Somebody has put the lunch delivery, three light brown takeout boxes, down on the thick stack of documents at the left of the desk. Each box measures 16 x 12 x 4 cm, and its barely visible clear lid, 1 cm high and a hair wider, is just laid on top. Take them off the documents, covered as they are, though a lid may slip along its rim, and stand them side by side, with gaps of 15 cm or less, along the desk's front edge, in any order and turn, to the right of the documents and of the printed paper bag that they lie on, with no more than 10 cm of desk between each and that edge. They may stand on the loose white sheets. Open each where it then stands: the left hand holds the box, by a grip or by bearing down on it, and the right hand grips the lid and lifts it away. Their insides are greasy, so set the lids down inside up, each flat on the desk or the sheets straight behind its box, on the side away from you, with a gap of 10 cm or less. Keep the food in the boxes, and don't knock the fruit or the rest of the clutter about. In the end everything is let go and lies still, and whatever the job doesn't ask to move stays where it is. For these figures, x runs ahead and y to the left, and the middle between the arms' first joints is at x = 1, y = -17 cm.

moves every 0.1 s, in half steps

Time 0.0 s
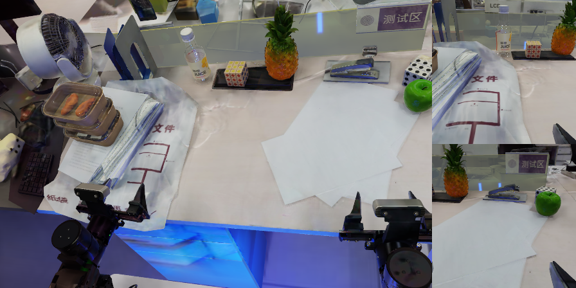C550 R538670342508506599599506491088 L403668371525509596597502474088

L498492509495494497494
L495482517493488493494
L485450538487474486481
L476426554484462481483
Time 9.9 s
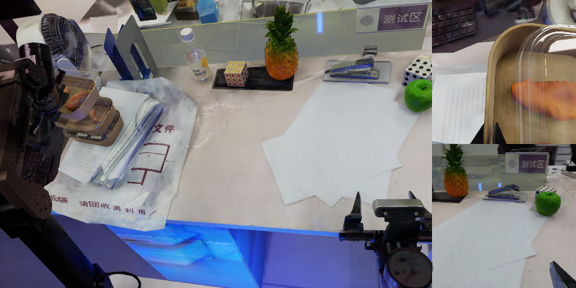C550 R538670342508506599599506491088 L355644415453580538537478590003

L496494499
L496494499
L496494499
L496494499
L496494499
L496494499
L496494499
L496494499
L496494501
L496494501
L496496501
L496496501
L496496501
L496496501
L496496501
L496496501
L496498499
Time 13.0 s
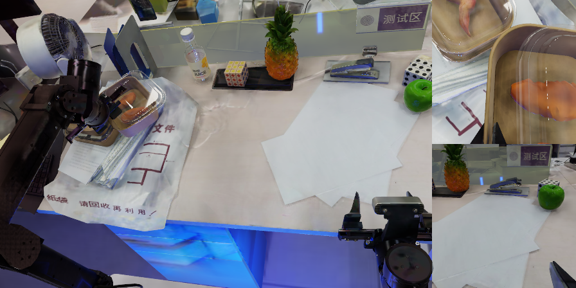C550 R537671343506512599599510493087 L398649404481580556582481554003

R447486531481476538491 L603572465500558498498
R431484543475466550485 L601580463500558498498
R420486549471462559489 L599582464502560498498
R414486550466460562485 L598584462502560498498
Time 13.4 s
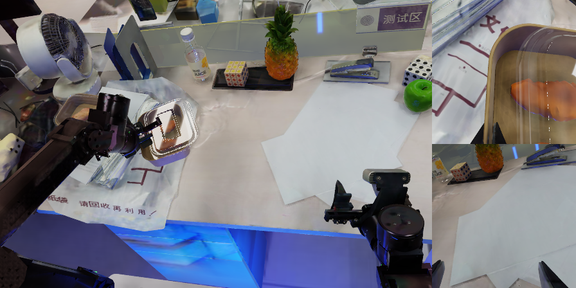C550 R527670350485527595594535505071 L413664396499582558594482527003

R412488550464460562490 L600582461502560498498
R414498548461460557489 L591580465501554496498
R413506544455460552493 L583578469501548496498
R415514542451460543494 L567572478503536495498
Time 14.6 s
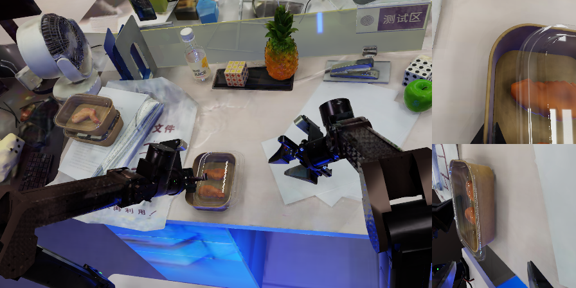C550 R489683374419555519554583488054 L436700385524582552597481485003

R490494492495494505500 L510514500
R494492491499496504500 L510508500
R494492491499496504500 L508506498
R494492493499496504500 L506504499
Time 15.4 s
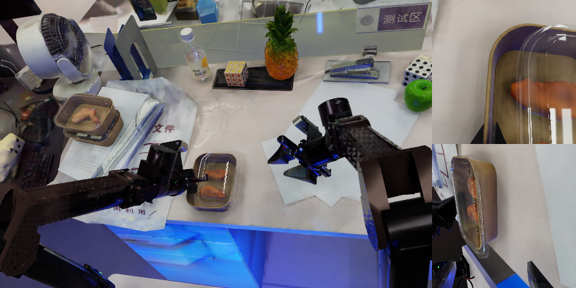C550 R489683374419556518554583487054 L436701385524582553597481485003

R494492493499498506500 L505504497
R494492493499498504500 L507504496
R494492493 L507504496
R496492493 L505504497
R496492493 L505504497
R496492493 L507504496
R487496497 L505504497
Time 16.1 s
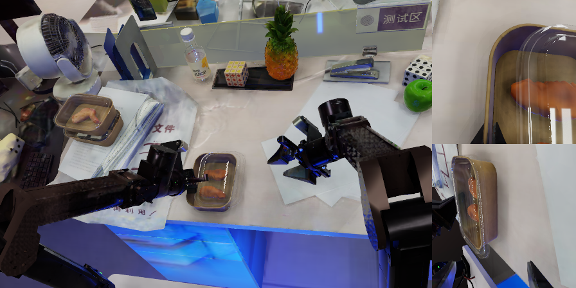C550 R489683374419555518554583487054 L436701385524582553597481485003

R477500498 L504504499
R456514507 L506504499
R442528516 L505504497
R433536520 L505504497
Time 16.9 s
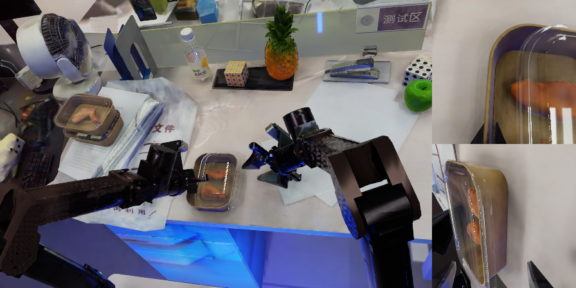C550 R471691378418554517553584487054 L437701385525582552597480484003

R446510513 L504502499
R447504513
R462500514
R471500510
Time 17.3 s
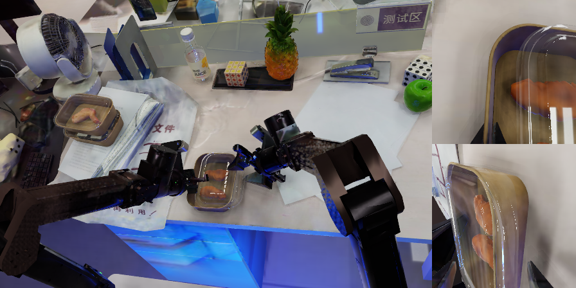C550 R462693380418554517553584488054 L437701385525582552597480484003

R489500506500502500485
R498498502500502500485
R507498503500500500475
R511498502500500500483
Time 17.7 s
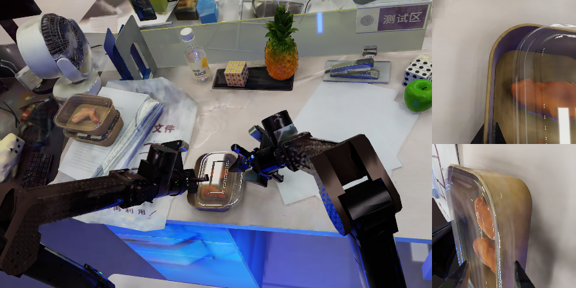C550 R461693380418554517553584487032 L437701385526582552597480484003

R512498500500500500477
R512500498500500500485
R512506498499502496479
R514520499496506491483
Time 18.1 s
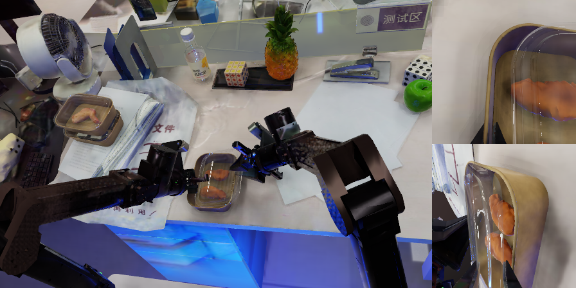C550 R461690380414549516548587491017 L437701385526582552597480484003

R514522499496506491484
R514524499496506489485
R514524499496506489485
R516516499494506491490
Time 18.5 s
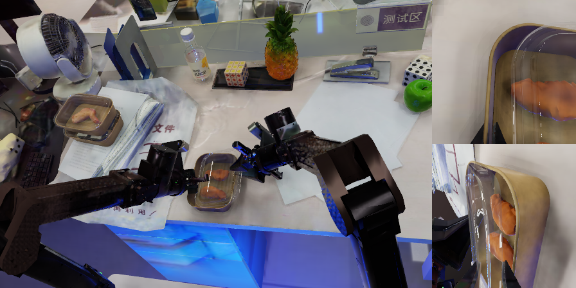C550 R461689380414549516548587491016 L437701385526582552597480484003

R516508499495506495490
R516486499496506501490
R518470496499506504487
R522458498500506508489
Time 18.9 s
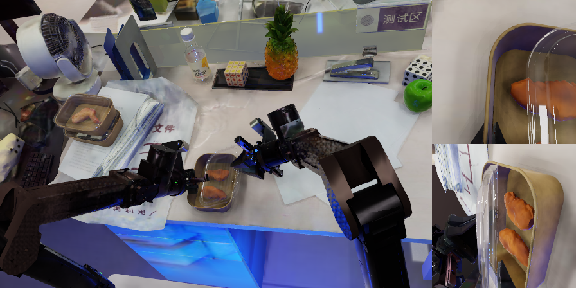C550 R463684380412545517544589490009 L437701385526582552597480484003

R526450497500506510491
R536446497500508508493
R544448495501508506495
R533462491501506506495
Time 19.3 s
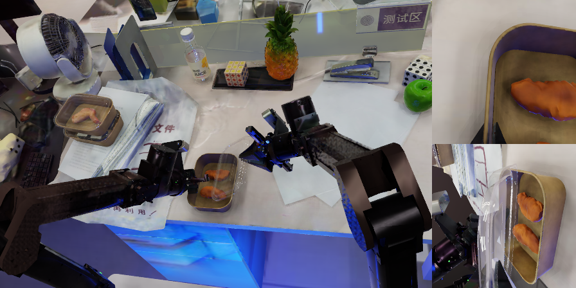C550 R470676380412542523540591488006 L437701385526582552597480484003

R526472489499502504495
R524476489498502502495
R527476491
R523478491502502502495
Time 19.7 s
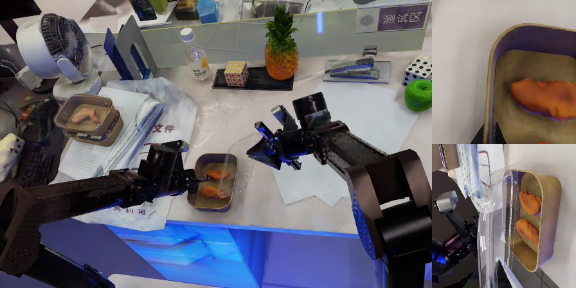C550 R474672379412541525539591487006 L437701385526582552597480484003

R516482491
R513484491
R513484491
R513486491500500502495
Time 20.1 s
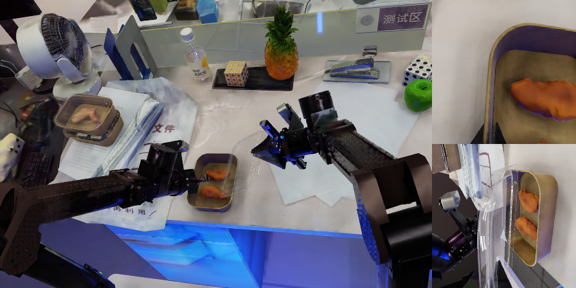C550 R477671378413541526539591486006 L437701385526582552597480484003

R513484493
R509486494
R505490495
R499490494
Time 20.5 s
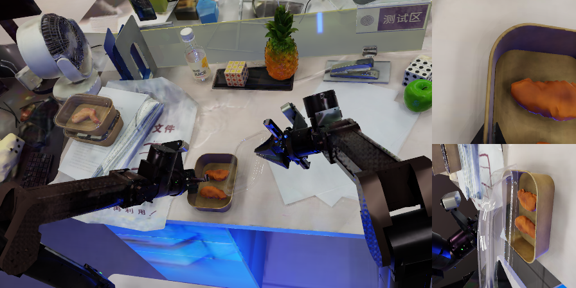C550 R479670378413542527539591485006 L437701385526582552597480484003

R499490496
R499490496
R499490496
R499490496
R499490496
R497490496
R497490496
R500492498
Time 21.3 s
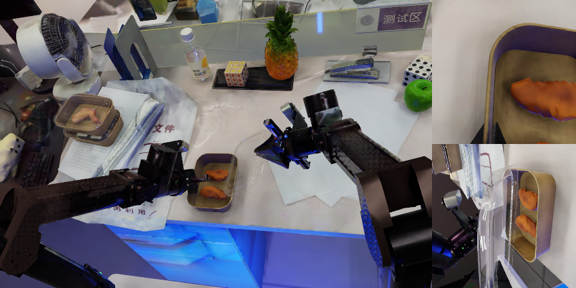C550 R479670377413541526539591485006 L437701385526582552597480484003

R500492498
R500492498
R498492498
R498492498
R500494498
R500496498
R498496498
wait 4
R497494505510496498496 L500500500500500502515
R496492509517494494496 L500500500500500502515
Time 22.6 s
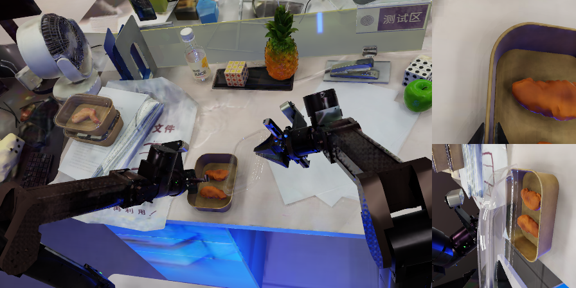C550 R479669377412541526539591487006 L437701385525582552597480484005

R492488522538486486496 L497492496502500500511
R492488530555480479496 L498482492
R488488543574474471496 L494464481
R488486549585470464496 L490452471
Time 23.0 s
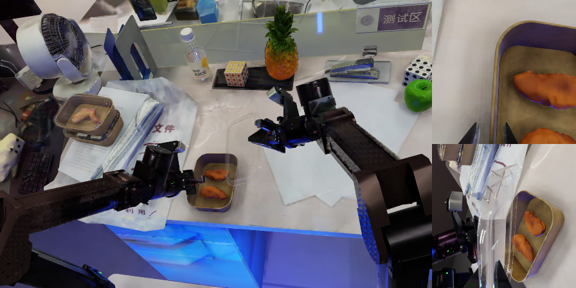C550 R477664383413541529548583528006 L435697382525582552597481484016

R486484552592468463496 L477440476500494498500
R488484551594468462496 L464436483498486498500
R486488554594466461496 L446426507500470498500
R487486558594466461496 L431422524502458498500
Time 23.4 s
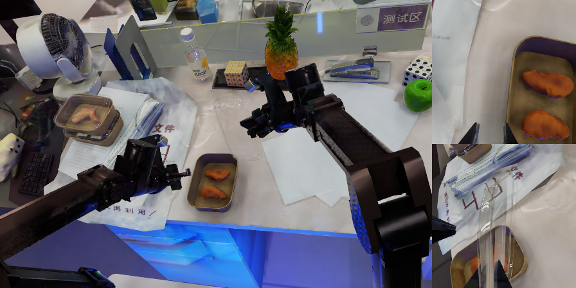C550 R474661392415541534550540576006 L427684381518581555598481495016

R485498556592464461496 L417418541502448498500
R485510556590460459496 L410416549501442496500
R483528558587458456496 L406416552501440496500
R485540558587456454496 L406418552502440498500
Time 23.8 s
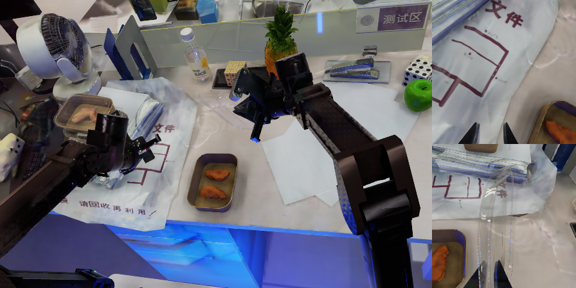C550 R471663403416542535529481594006 L409668391498580560593480530016

R485552558584454452496 L408426551500440498500
R483556558582452451496 L408432551502438498500
R483558557581452449496 L410444551501438496496
R483558555581452449496 L410450551502438498500
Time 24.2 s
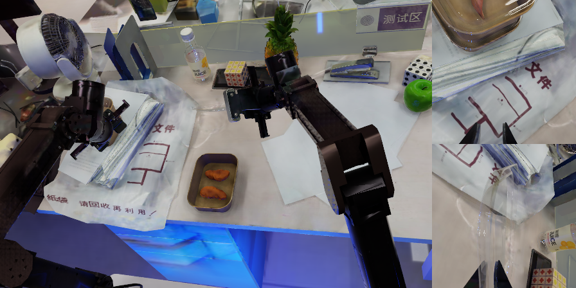C550 R468671415419548532490433574006 L392655402476580555575480562014

R486560552574456452496 L412460550504438497500
R488562549569458455496 L414468550504436497500
R488562539554466463496 L424476546504442497500
R488564531540474467496 L432482538502448498500
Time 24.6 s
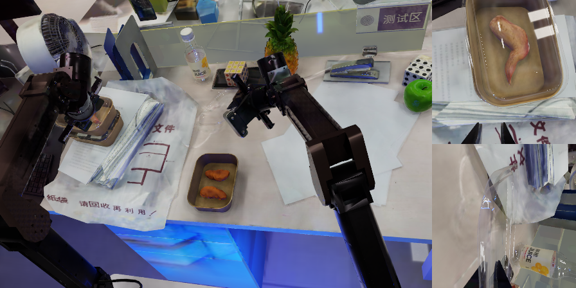C550 R465681425423555533457417536006 L376649412458580544548478585013

R488564519522486477496 L452486524502464498500
R490564512511494483496 L466492515502476500500
R494560509502498489496 L485494507502488500500
R498552509500500492496 L493498506502494500500
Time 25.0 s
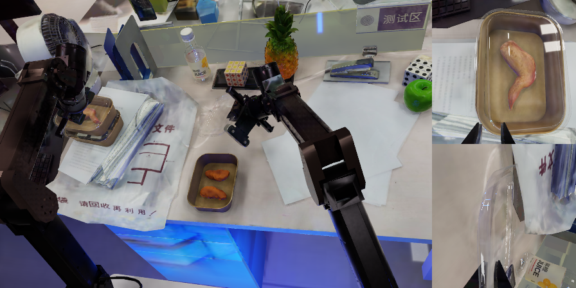C550 R463690426426559532448419527006 L370648415453580538536478591013

R503542504498502492509 L498498502
R505536503498502492500 L498498502
R506536501493502485514 L498498502
R510538498489502478509 L498498502
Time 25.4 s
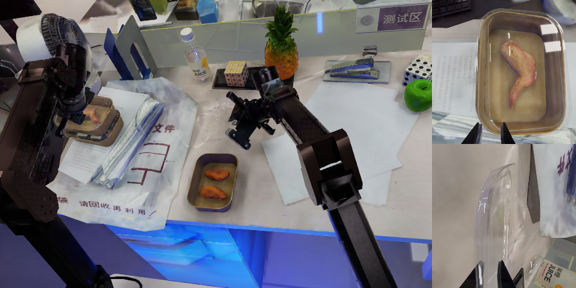C550 R464696427428562532445421527010 L370648414453580537536478591013

R514534491487502474514 L498498502
R516534489487502476509 L498498502
R529528482488502482508 L498498502
R540520478491504487500 L498498502
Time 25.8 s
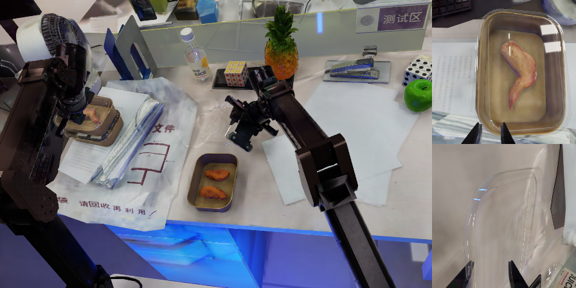C550 R467700424437573526435432533026 L370648414453580537535478591013

R551490477494504493510 L498498502
R554456485502504498509
R550432486504502499518
R545426481502500500514
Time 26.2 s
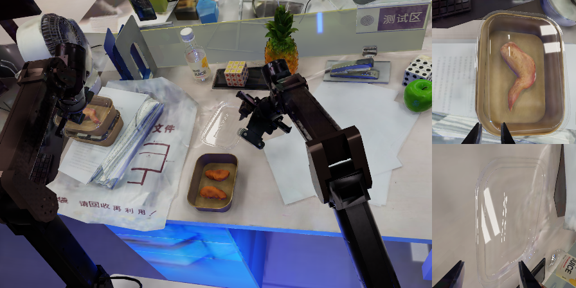C550 R476692421438574528434432533043 L370648415452580538535478591013

R533444481498500498512
R523464483496500499506
R512490489
R505496493
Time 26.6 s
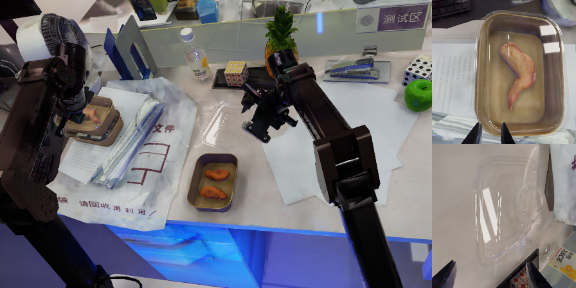C550 R479686420439574527434433533052 L370648415453580538535478591013

R503498495
R504498497
R504498497
R502498498
R502500498
R502500498
R504500497
R504500497
hold
R502500498
R504500497
L494506499
L485510499
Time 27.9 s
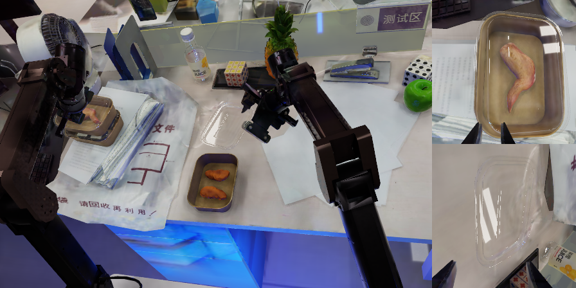C550 R479686420439574527434433533052 L369649415452579537534478591013

L468524494
L458532492
L456536495
L463534499504504499500
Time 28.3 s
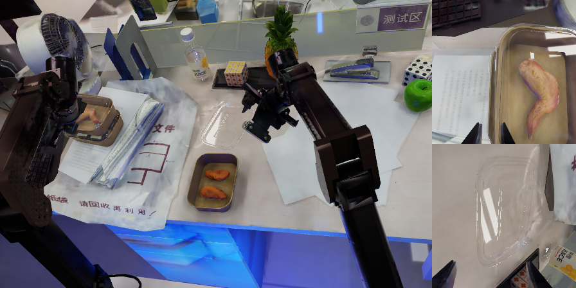C550 R480686419439574527434433534052 L361655413451579536533479592013

L476522501
L482516504
L485516505
L487518505
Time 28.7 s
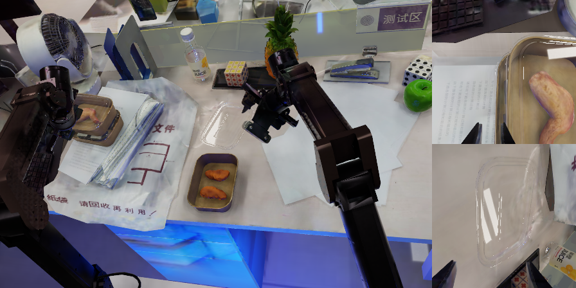C550 R480686419439574527434433534052 L355659413450579537533477592013

L495510503
L499508506
L497510507
L495512507
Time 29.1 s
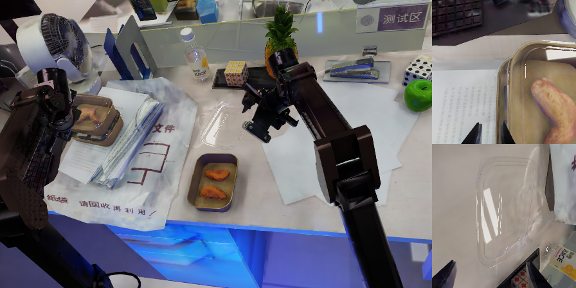C550 R480686419439574527434433534052 L353660414451578538533477591013

L497516507
L497516507
L497514507
L501510504
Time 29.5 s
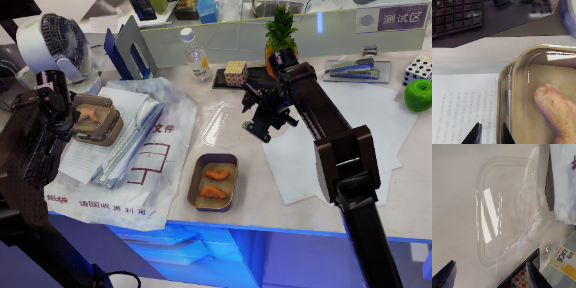C550 R480686419439574527434433534052 L352662415451578538533477591013

L505508503
L506506501
L506504501
L506504501
L506504501
L506504501
L506504501
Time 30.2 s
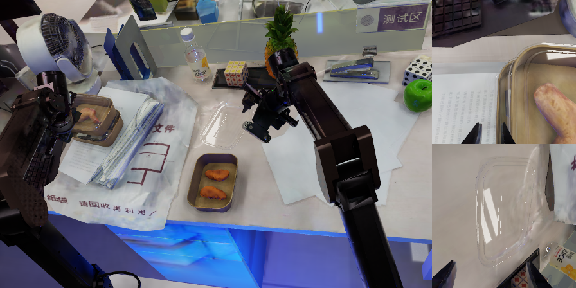C550 R480686419439574527434433534052 L352663415451579538534477591013

L504502501
hold
hold
hold
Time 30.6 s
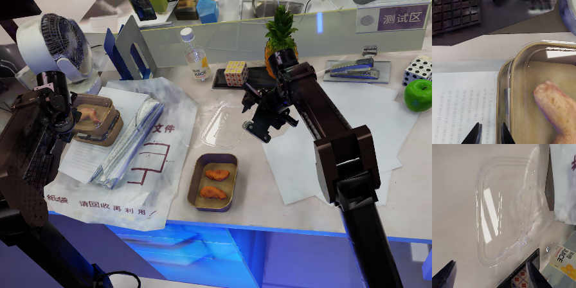C550 R480686419439574527434433534052 L352663415452579538534477591013

L500500500500500500528
L500500500500500500528
L500500500500500500517
hold
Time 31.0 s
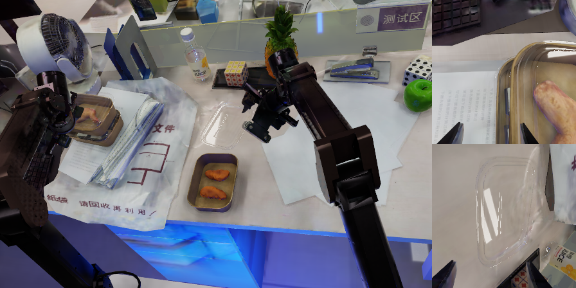C550 R480686419439574527434433534052 L352663415452579538534477591040

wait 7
L503500505
L504500511500502500500
L505502513
L507504513
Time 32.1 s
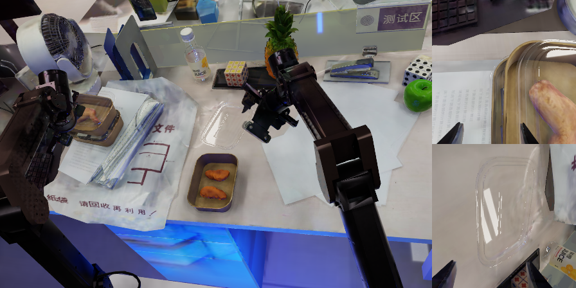C550 R480686419439574527434433534052 L353664417452579538535477591040

L507506513500500500487
L505508513500500500487
L502508512502500500481
L502508512502498502488
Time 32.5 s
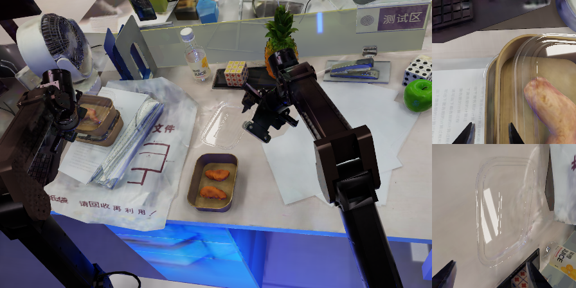C550 R480686419439574527434433534052 L354665419453579539536477591020

L502512512502498500491
L500520508
L499518506
L501516504
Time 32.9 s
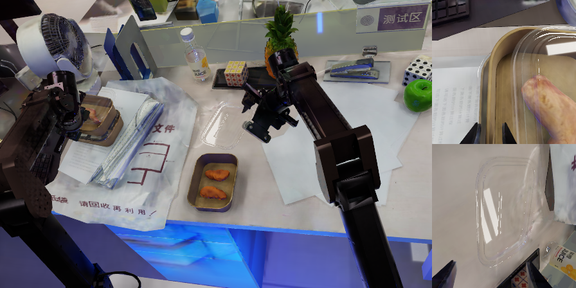C550 R480686419439574527434433534052 L354668420453579539536477591015

L500508502
L500504502
L498502502500498502486
L498502500500498502486
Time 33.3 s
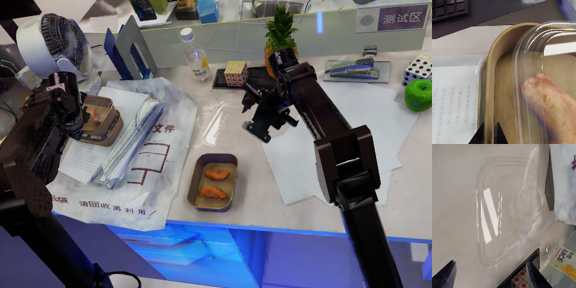C550 R480686419439574527434433534052 L355669420453579539536477590005

hold
hold
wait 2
L497494496
L499488494
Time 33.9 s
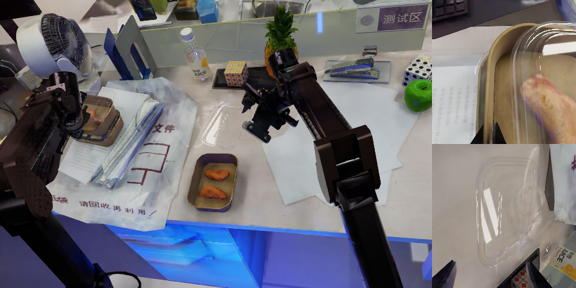C550 R480686419439574527434433534052 L355669421453579539536477591003

L500474488
L501458484
L502440481
L504432479
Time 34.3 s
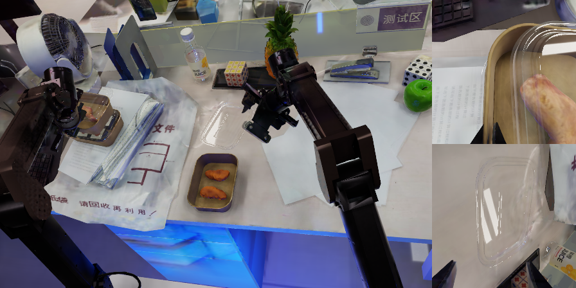C550 R480686419439574527434433534052 L355663418452579538535478591003

L504448481
L503462485
L500478492
L499484496
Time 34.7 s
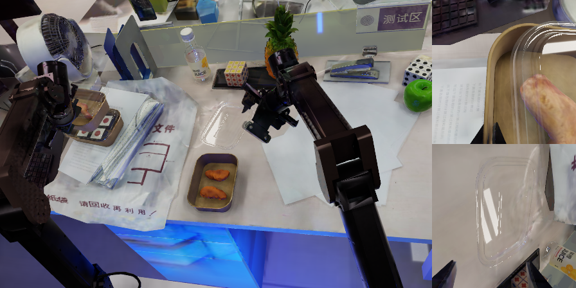C550 R480686419439574527434433534052 L356658416452579537536479591002

L500488500
L500488500
L500490500
L500490500
L500490500
L500490500
L500490500
L500490500
L500490500
